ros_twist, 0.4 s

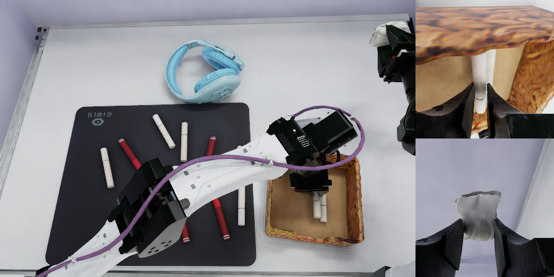R 502 -363 218, 100 -6 -6, -6 1 -100, 37. L 232 -224 35, 13 -40 -91, -8 -91 40, 14. Camera 10 -17 737, 44 5 -89, 2 -100 -4

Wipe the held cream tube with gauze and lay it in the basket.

right_twist: {linear: {x: -0.001, y: 0.000, z: -0.001}, angular: {x: 0.00, y: 0.00, z: 0.00}}
right_gripper: {position: 0.000}
left_twist: {linear: {x: 0.000, y: -0.001, z: 0.000}, angular: {x: 0.00, y: 0.00, z: 0.00}}
left_gripper: {position: 0.000}
